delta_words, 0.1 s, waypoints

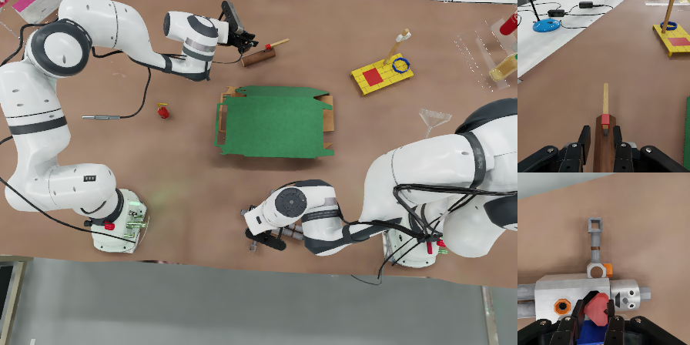R 30 1025 121, -14 99 2, -93 -14 33, 29. L -14 985 793, 75 59 31, 39 -1 -92, 29. Camera 1114, 1 96 26, 100 -1 0

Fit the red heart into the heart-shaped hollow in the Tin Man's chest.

R right 3 near 1 tipaway 0 close 29 L right 1 tipaway 0 open 1
